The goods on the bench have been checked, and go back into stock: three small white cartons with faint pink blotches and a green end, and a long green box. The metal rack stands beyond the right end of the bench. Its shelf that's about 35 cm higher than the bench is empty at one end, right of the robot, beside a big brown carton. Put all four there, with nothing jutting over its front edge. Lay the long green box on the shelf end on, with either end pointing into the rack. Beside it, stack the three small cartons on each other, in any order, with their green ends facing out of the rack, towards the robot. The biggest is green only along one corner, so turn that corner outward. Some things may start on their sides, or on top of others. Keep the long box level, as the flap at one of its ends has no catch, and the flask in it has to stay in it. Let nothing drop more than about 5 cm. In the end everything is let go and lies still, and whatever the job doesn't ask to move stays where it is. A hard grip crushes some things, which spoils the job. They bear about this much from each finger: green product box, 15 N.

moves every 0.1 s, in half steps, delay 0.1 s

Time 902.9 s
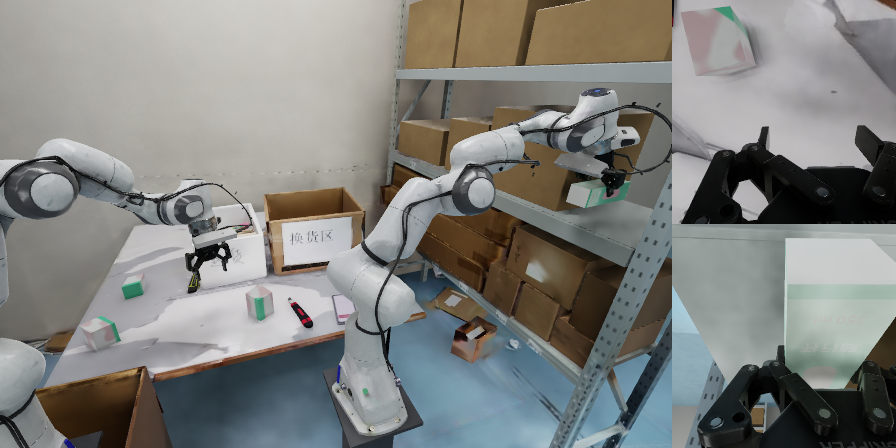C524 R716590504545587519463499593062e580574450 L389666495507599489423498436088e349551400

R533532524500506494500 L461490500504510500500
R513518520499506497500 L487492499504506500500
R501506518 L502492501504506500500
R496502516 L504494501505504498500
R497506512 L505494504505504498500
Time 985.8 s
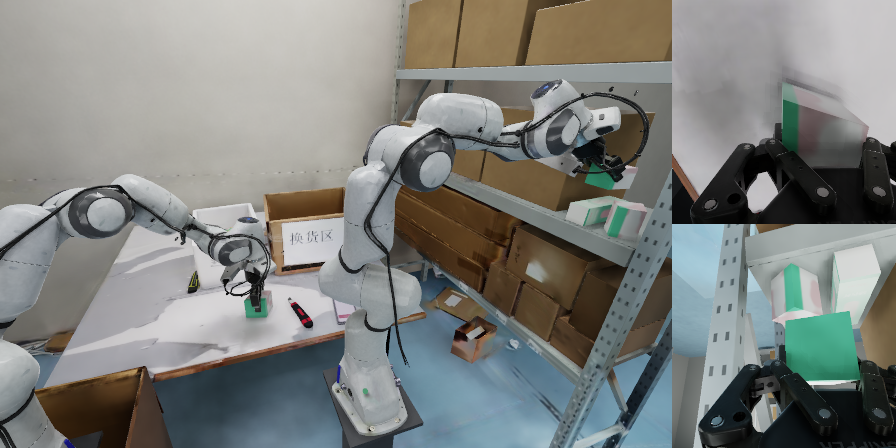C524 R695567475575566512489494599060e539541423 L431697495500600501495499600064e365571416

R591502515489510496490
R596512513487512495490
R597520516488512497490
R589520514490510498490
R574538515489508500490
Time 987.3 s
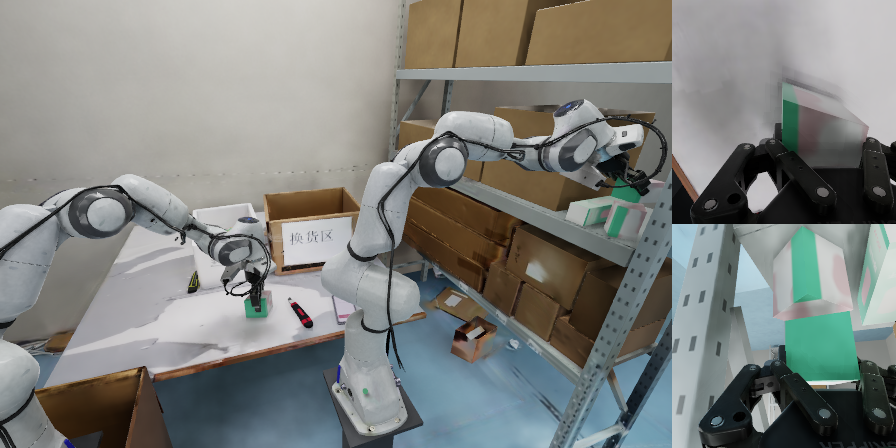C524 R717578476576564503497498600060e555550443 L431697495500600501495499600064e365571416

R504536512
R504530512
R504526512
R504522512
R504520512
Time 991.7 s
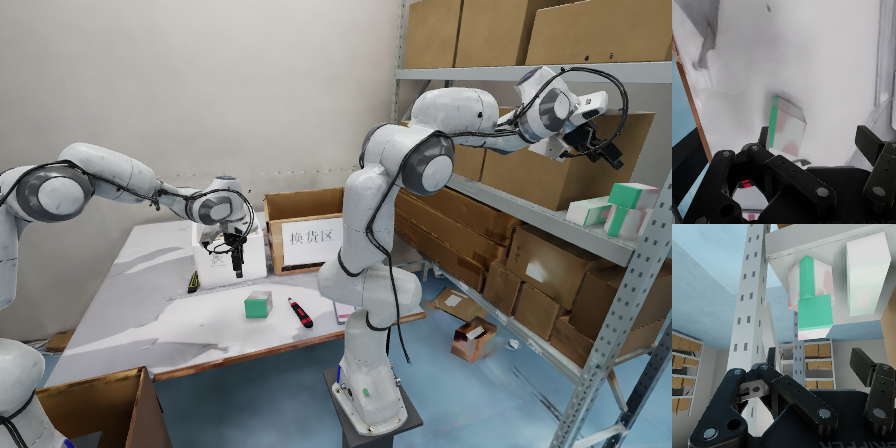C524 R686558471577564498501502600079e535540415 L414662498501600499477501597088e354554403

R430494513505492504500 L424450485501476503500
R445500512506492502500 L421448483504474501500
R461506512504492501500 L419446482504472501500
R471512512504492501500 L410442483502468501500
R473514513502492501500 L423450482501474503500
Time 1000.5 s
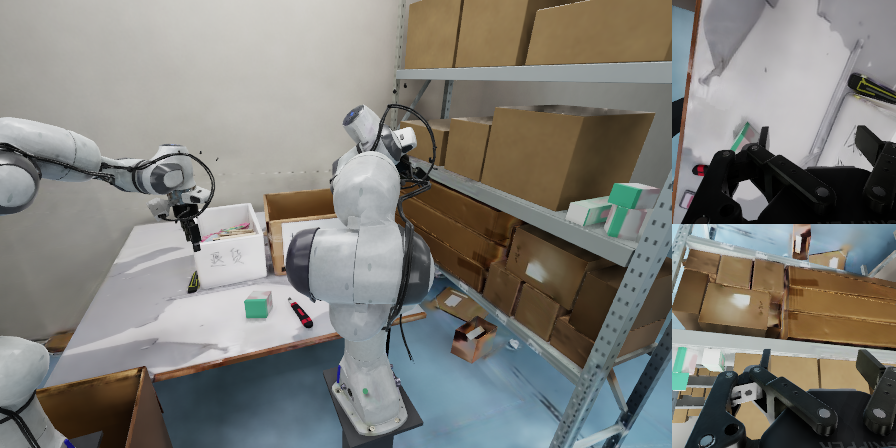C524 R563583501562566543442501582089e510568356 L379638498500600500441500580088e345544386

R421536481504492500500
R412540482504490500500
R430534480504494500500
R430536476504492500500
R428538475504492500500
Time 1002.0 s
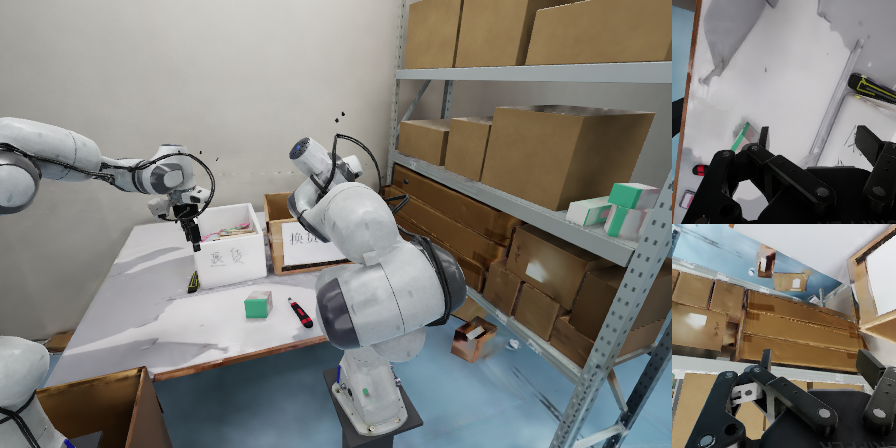C524 R520602500551566555426501567089e522576349 L379638498500600500441500580088e345544386

R448538475506494500500
R446540474506492500500
R435546474506490500500
R451538478507494499500
R449540477507492499500
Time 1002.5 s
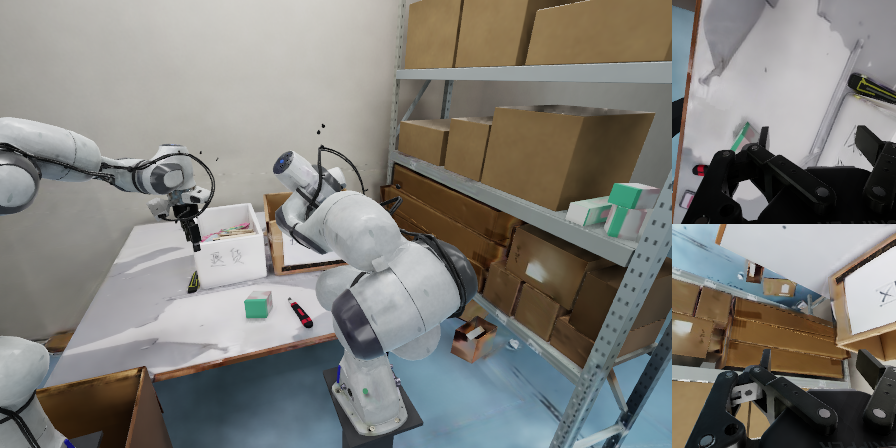C524 R508610497547566559421501562089e527577349 L379638498500600500441500580088e345544386

R445544480506492500500e537506500
R435550480506490500500e536498506
R446542485504492501500
R441548487504490501500
R436554487501490503500
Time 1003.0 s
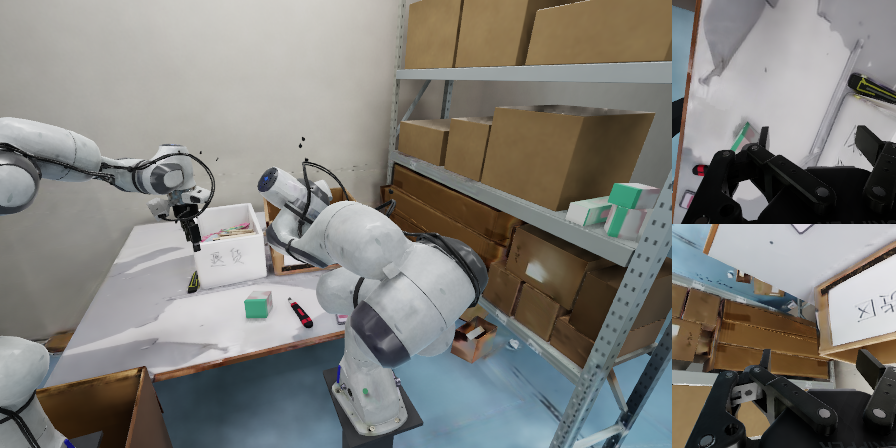C524 R497616493544565563418501557089e532577350 L379638498500600500441500580088e345544386

R425562487501490503500
R442554489502492501500
R441556487502492501500
R437558485499490502500
R428564482499488502500
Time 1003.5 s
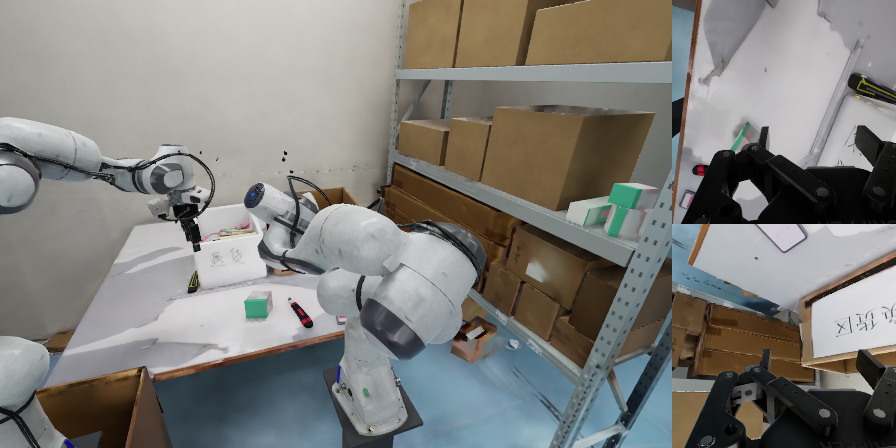C524 R486625490539564566414500551089e533573352 L379638498500600500441500580088e345544386

R443554486499492502500
R440556482501492503500
R436558483501492503500
R427562479501490503500
R440550482499492502500
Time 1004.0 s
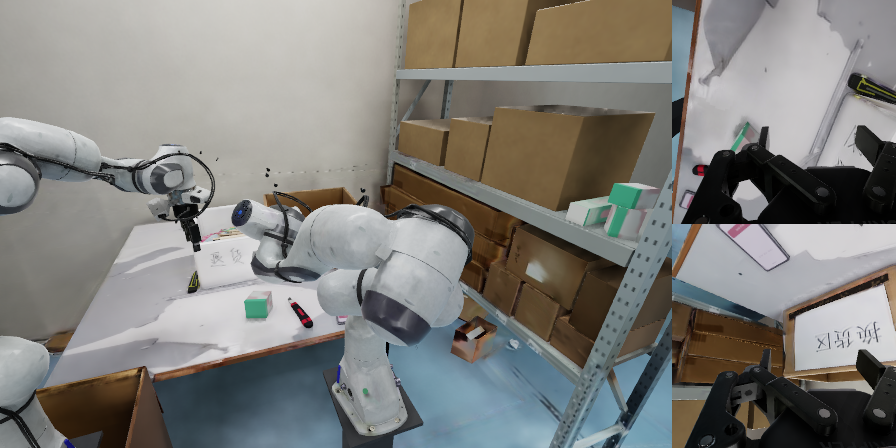C524 R474634487535564569411500545089e531568356 L379638498500600500441500580088e345544386

R437552481499492502500
R430552480499490502500
R423558477499490502500
R440548484499492502500
R439550486497494501500
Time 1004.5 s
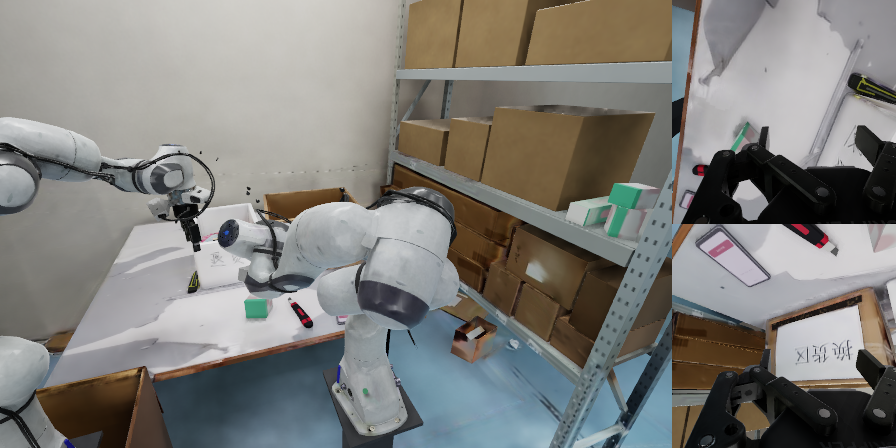C524 R462643483529563572407500538089e526563360 L379638498500600500441500580088e345544386

R434552488497494503500e442462537
R424558485497492501500
R440550489499494502500
R437550490499492502500
R435550491500490500500
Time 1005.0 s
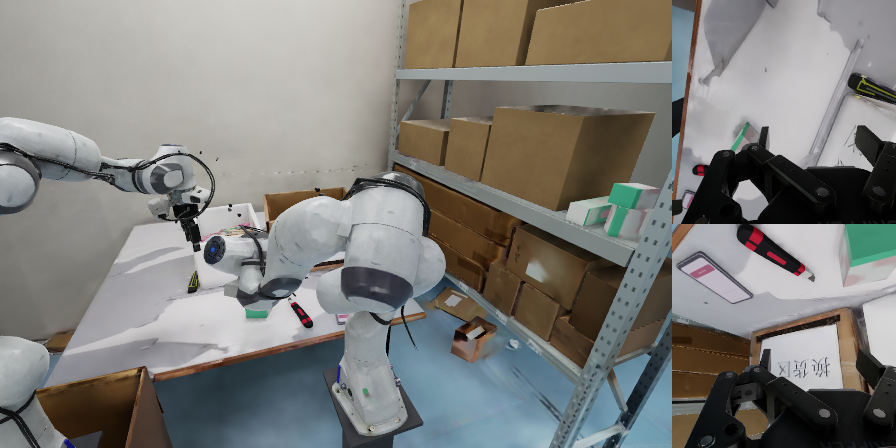C524 R451652479525565572406500533089e518559364 L379638498500600500441500580088e345544386

R426554490502488501500
R440542493503492499500
R438544492503492499500
R438542494503490499500
R436542494503490499500
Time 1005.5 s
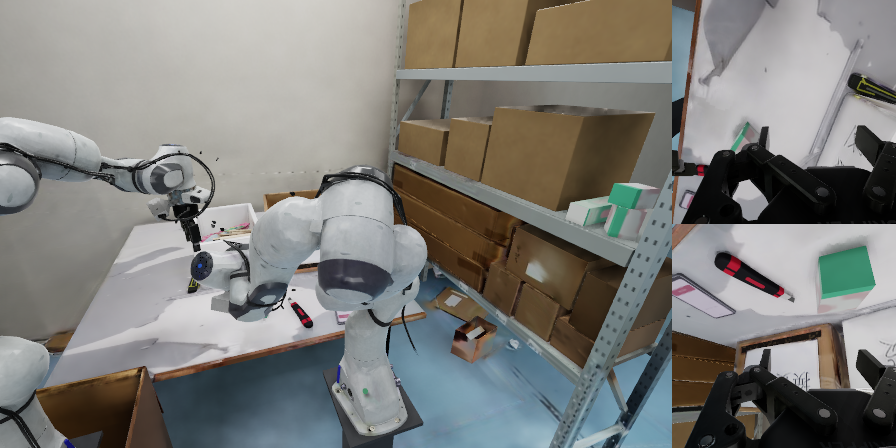C524 R441660476521565573404500528089e509558366 L379638498500600500441500580088e345544386

R444540495502490501500
R460528499502492501500
R467522502502494501500
R471518501503494499500
R471518501504494500500
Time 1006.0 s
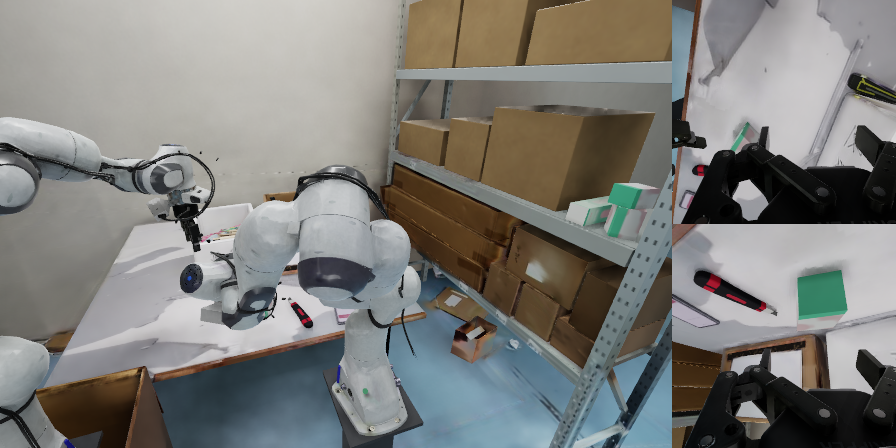C524 R432667474517566573403500523089e500558368 L379638498500600500441500580088e345544386

R475516503504494500500
R477514504
R481512505
R481510505
R481510505504496501500
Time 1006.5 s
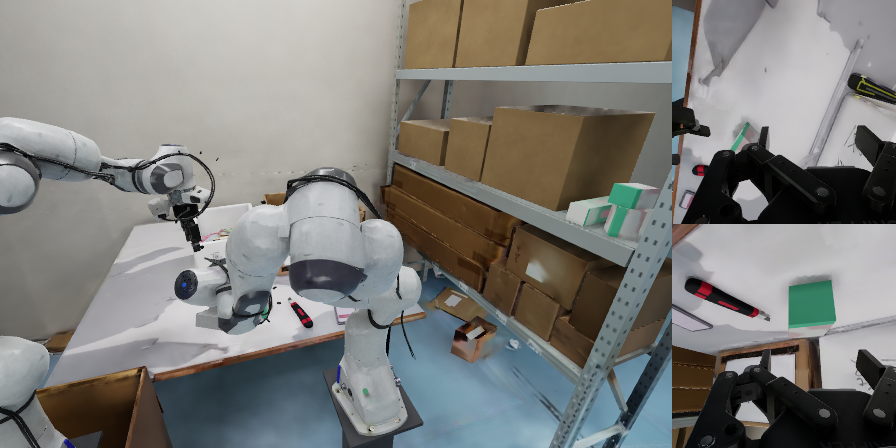C524 R428670472516565574402500521089e497559369 L379638498500600500441500580088e345544386

R484508507
R491504507
R494502509
R496500509
R496500509
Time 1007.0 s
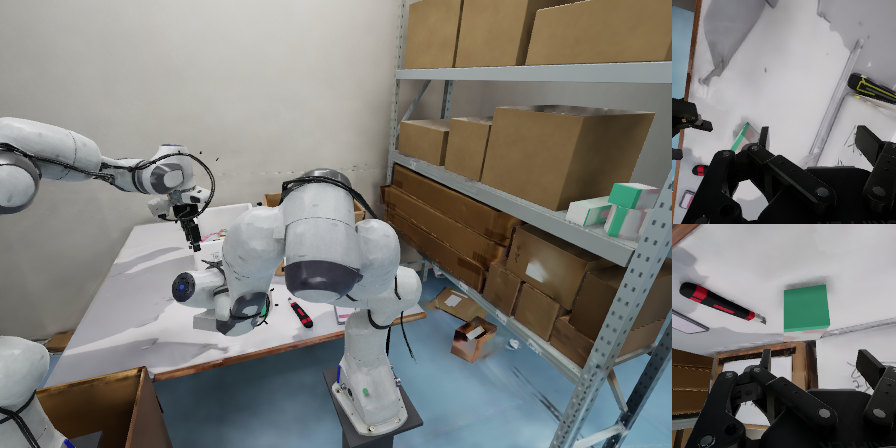C524 R426671472516566574402500521089e495560369 L379638498500600500441500580088e345544386

R498500510
R499502508
R500502504
hold
hold
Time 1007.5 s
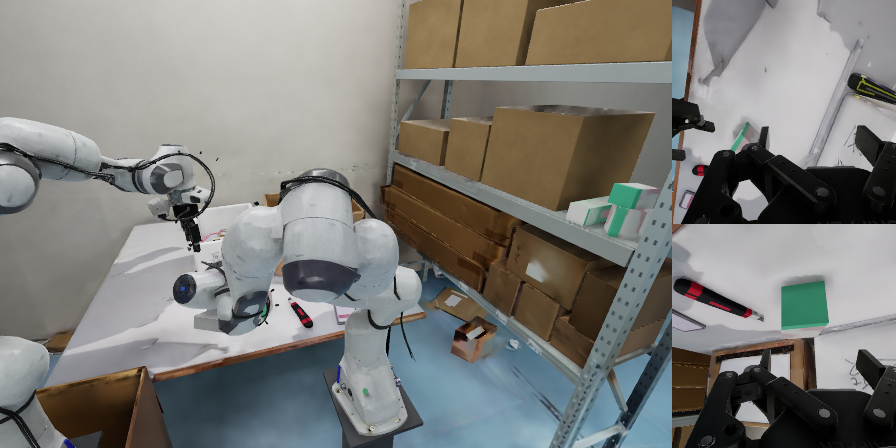C524 R426671473515564575402499520089e494560369 L379638498500600500441500580088e345544386

hold
hold
hold
hold
R497518507500502500500
R495538513500504500500
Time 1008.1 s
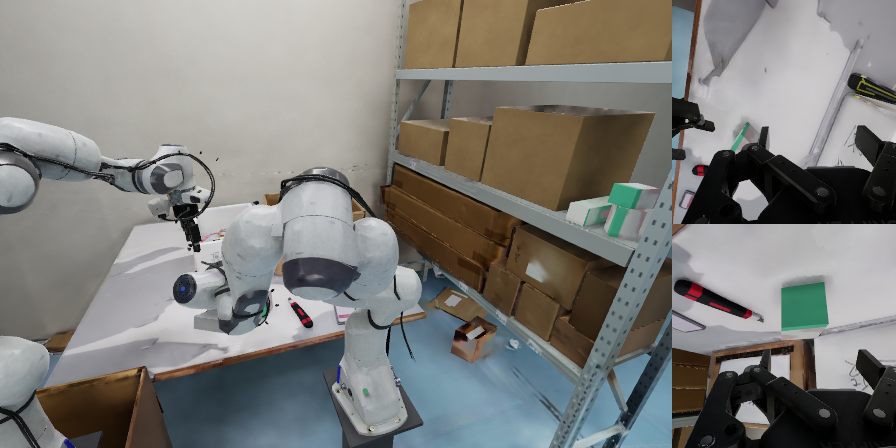C524 R426671473515565575402499520089e492560371 L379638498500600500441500580088e345544386

R495558533500506500500
R498570549501508498500
R499554551503506499500
R502550564505504498500
R505542569509502499500
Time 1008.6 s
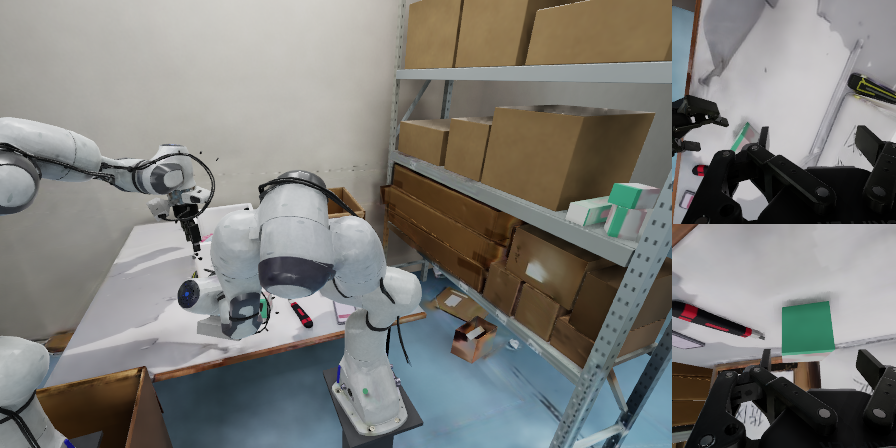C524 R426683478517568571403500524089e482562374 L379638498500600500441500580088e345544386

R506532561512500498500
R508528561514498497500
R507524557515496495500
R506522554515496495500
R503514546515498495500
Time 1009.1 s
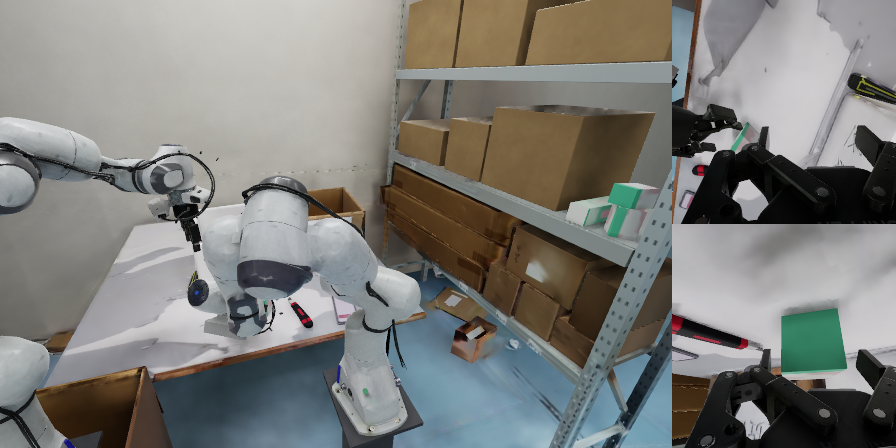C524 R428690485517569570403500525089e474566378 L379638498500600500441500580088e345544386

R504510545514498497500
R501508541514498497500
R501508539512498496500
R504510538512498496500
R503508536512498496500
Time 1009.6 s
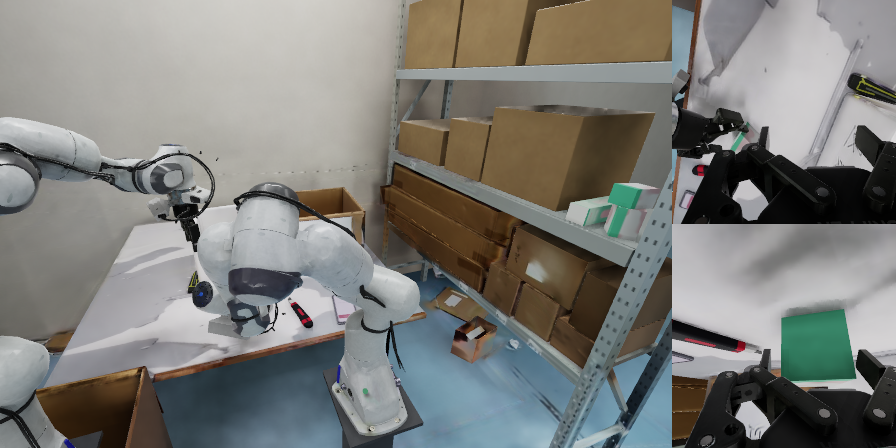C524 R429693489518569570403500525089e470569379 L379638498500600500441500580088e345544386

R503508536512496496500
R503508536512496496500
R504506534512496496500
R503502531512498496500
R501500529512498496500
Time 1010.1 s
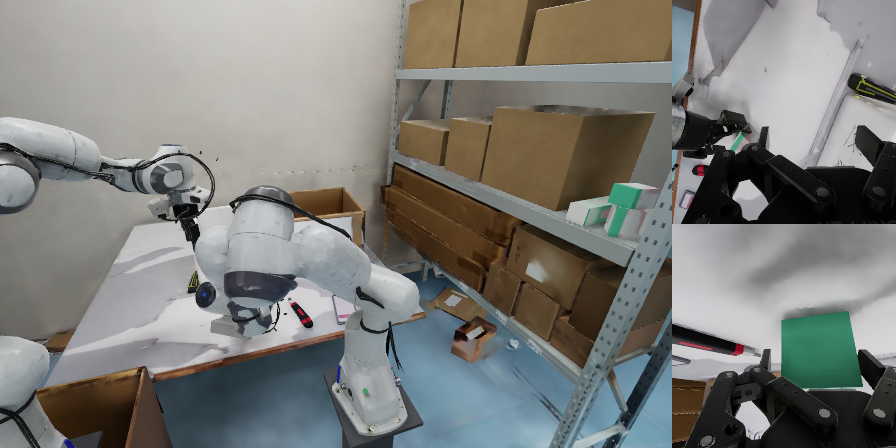C524 R429694490517569570403499525089e468571379 L379638498500600500441500580088e345544386

R500498526512498496500
R499498523512498496500
R499498523512498496500
R502498522512498496500
R503498520510498497500
R505498515508498497500
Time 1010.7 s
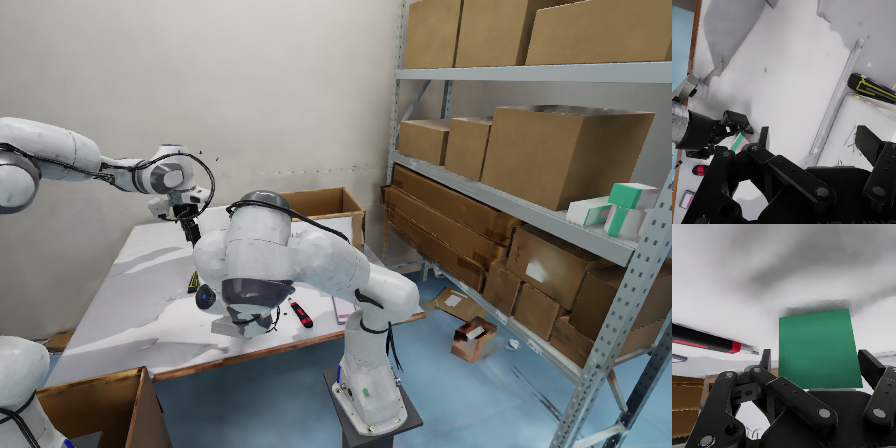C524 R429695493517566573403500524089e467574378 L379638498500600500441500580088e345544386

R503498508
hold
hold
R500498494
R502498494
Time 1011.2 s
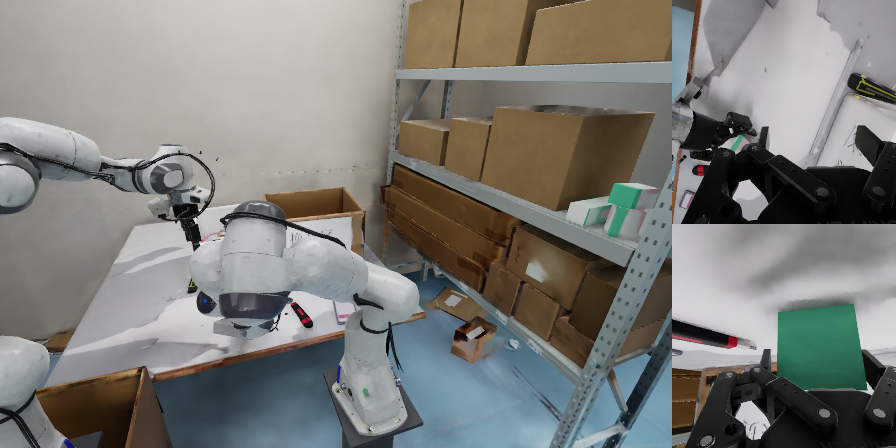C524 R429695494518564575403500523089e465577376 L379638498500600500441500580088e345544386

R502498494
R502498494
R502498494
R502498494
R504498495
R504498495
R506500496
R506500496
R506500496
R506500496
R504500495
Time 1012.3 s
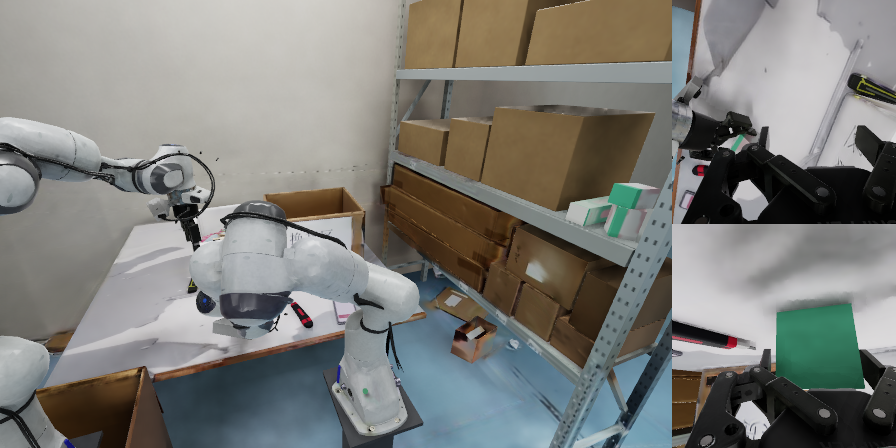C524 R429694494518564575403499523089e466577376 L379638498500600500441500580088e345544386

R503500497
hold
hold
hold
hold
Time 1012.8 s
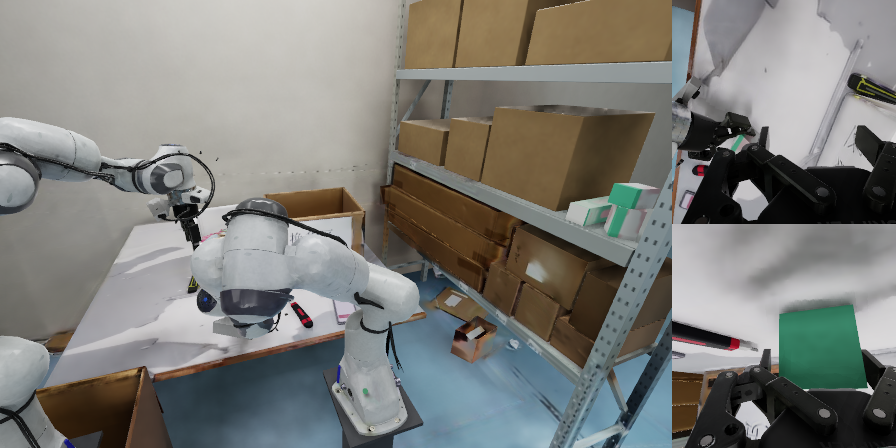C524 R430694494518565574403499524089e466576376 L379638498500600500441500580088e345544386

hold
R502500501500500500460
R502500501500500500460
R502476501500500500460
R502452501500500500460
